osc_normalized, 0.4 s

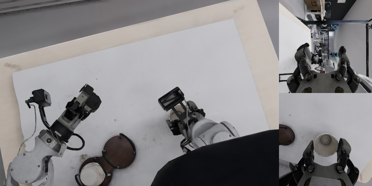R 301 -100 82, 47 17 -87, 34 -94 0, 79. L 400 131 254, 63 -78 0, 0 0 100, 86. Camera 188 57 1151, 19 -5 -98, -25 -97 0

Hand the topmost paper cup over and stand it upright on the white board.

[-0.002, -0.002, -0.063, 0.000, 0.000, 0.000, -0.27, 0.000, 0.000, 0.000, 0.000, 0.000, 0.000, -0.43]
